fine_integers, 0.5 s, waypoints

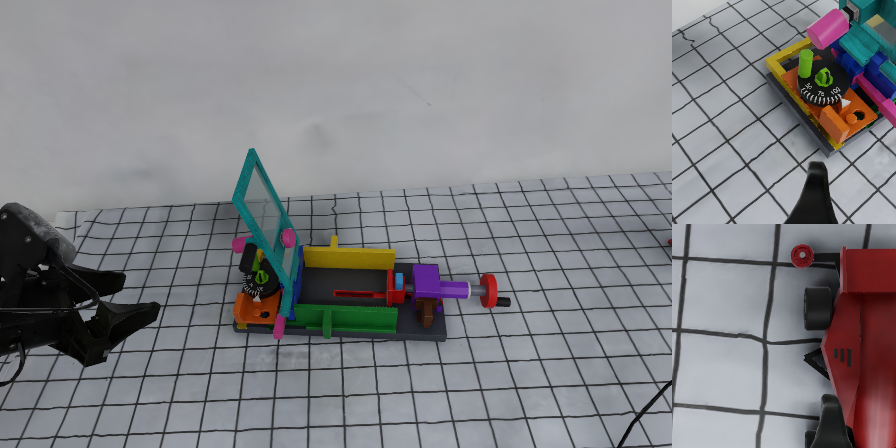R 424 -578 36, 37 4 -93, 10 -100 -1, 47. L 277 273 206, 60 -49 -63, -63 -77 0, 58. Camera 24 39 577, 69 2 -72, -1 -100 -4
42381,-57770,3569,-30569,-1498,-5861,4703,27663,27330,20649,24503,-8731,11648,5811

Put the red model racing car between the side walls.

43153,-57271,2307,-30571,-1746,-6024,4788,27639,27258,20635,24477,-8714,11644,5920
